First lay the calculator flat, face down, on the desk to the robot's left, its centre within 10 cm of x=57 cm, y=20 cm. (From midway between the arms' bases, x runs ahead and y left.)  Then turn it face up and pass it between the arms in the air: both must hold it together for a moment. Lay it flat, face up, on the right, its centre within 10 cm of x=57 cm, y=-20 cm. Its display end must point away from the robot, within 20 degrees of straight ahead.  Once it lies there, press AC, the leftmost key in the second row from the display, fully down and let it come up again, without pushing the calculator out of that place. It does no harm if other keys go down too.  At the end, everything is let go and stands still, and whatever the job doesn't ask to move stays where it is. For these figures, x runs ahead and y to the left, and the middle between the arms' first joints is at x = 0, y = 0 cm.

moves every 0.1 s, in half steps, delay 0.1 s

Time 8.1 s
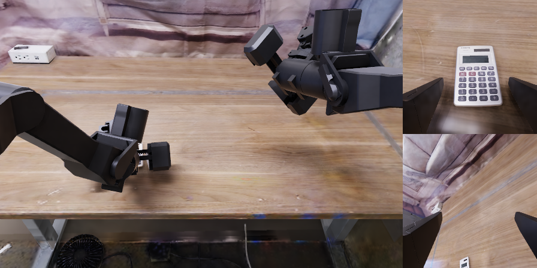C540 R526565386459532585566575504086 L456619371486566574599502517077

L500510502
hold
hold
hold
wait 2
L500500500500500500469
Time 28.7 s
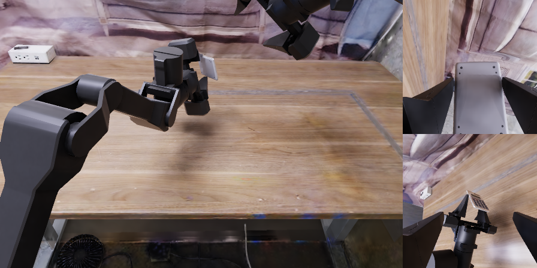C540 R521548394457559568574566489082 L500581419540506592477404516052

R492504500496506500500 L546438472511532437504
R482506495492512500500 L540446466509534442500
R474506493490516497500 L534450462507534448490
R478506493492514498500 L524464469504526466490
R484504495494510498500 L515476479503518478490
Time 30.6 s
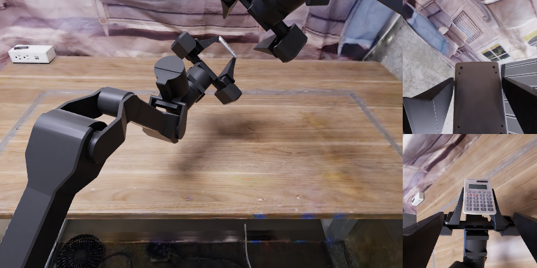C540 R516549393467565568574563476082 L512564410558466574430434525052

R498506506
R493510512500500502500
R489524525500500506500
R484534535498500506500
R482542541498500506496
R484542539498500506500
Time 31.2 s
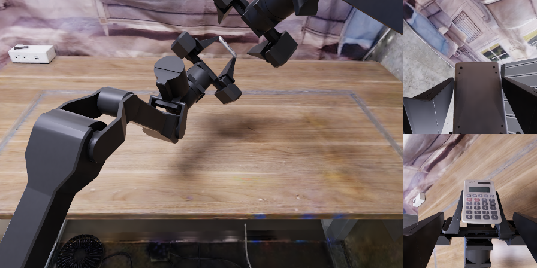C540 R513555398465565568572565475082 L512564410558466574430434525052

R487530527
R493518520500500504500
R496510508498500502466
R498502502500500500466
R500500500500500500481
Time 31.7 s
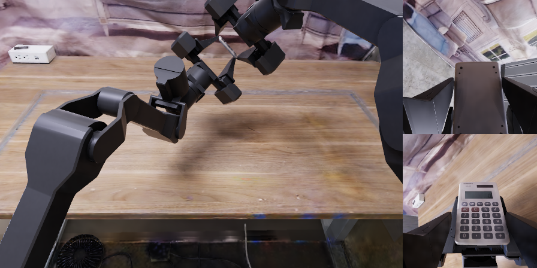C540 R511561403463564567570567474058 L512564410558466574430434525052

R500502500500500500493
R498502500500500500493
R500502500500500500493
hold
hold
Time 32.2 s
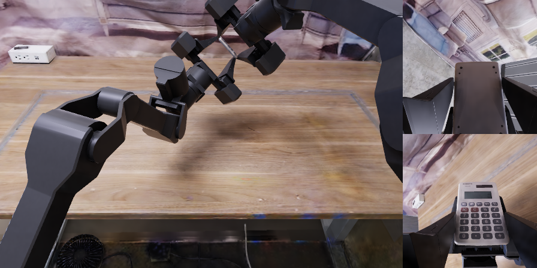C540 R511561403463564567570567474052 L512564410558466574430433525052

hold
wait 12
L500500500500500500534
L502500498500500500534
L500500500500500500523
hold
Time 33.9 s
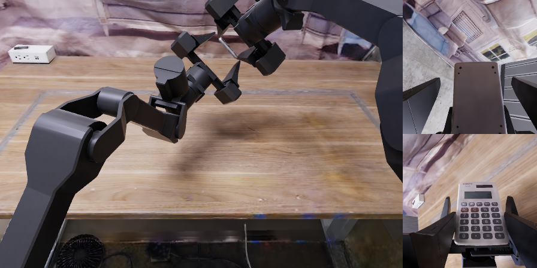C540 R511561403463564567570567474052 L512564410558466574430433525084

R502496496 L492506494
R509490490 L489508487
R518508495505498490490 L473518475
R528528503509496482490 L462522464
R541566518516492469490 L441520475500494500500
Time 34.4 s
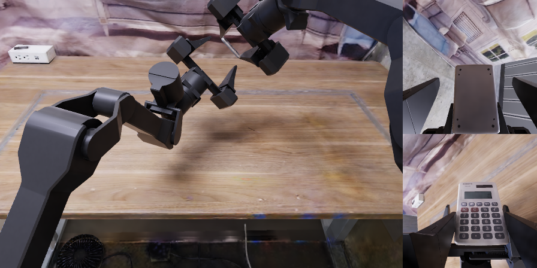C540 R512560402463564568571566475052 L510566408558466574430433525086

R549594529520490461490 L430512490500490500500
R559614525523490453490 L421506510500486500500
R563618517523490449490 L421504524500484500500
R570618502519490447490 L443500521500488500500
R571614490517490447490 L461500514500492500500
